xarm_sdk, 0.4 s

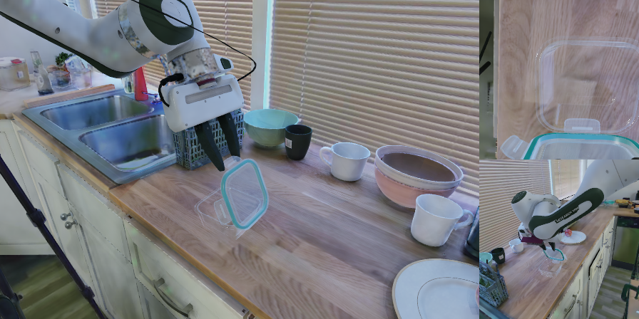R 544 -59 173, 0 -45 -89, 99 12 -6, 50. Camera 134 -432 465, 68 56 -47, 64 -77 1
arm.set_servo_cartesian([543.8, -59.1, 172.7, -176.2, 26.5, 98.4])
arm.set_gripper_position(488)

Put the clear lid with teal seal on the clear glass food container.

arm.set_servo_cartesian([540.3, -8.8, 143.8, -176.1, 37.6, 97.7])
arm.set_gripper_position(472)
